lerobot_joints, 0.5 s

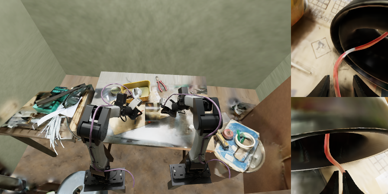R joints -1 111 61 -29 -43 -74, 357 -122 49, 15 69 -71, 97 -22 -1, 4. L joints -15 109 53 -2 35 22, 366 33 43, 27 -66 -70, -77 -58 25, 27. Camera -132 20 933, 57 -3 -82, -6 -100 0
{"right_j1.pos": -1.3, "right_j2.pos": 111.3, "right_j3.pos": 61.1, "right_j4.pos": -29.3, "right_j5.pos": -43.4, "right_j6.pos": -73.9, "right_grip.pos": 4, "left_j1.pos": -15.0, "left_j2.pos": 108.8, "left_j3.pos": 52.6, "left_j4.pos": -1.7, "left_j5.pos": 34.7, "left_j6.pos": 21.9, "left_grip.pos": 30}

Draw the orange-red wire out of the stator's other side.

{"right_j1.pos": -2.8, "right_j2.pos": 111.9, "right_j3.pos": 61.5, "right_j4.pos": -30.5, "right_j5.pos": -43.7, "right_j6.pos": -76.0, "right_grip.pos": 0, "left_j1.pos": -10.9, "left_j2.pos": 98.6, "left_j3.pos": 53.5, "left_j4.pos": -15.3, "left_j5.pos": 36.9, "left_j6.pos": 26.3, "left_grip.pos": 31}
